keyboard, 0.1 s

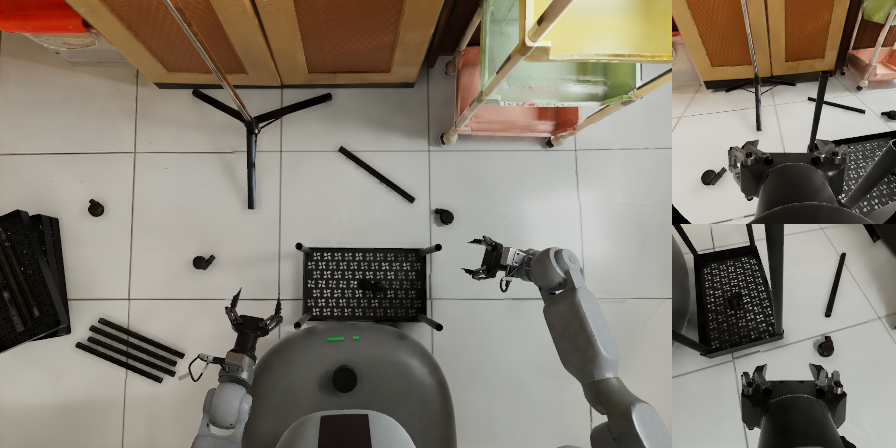R 326 1361 54, -44 89 14, 28 -1 96, 71. L -223 1258 -41, 12 57 81, 99 2 -16, 97. Camera 1492, -2 99 10, 100 2 0

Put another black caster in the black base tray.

R> d5 f10 w22
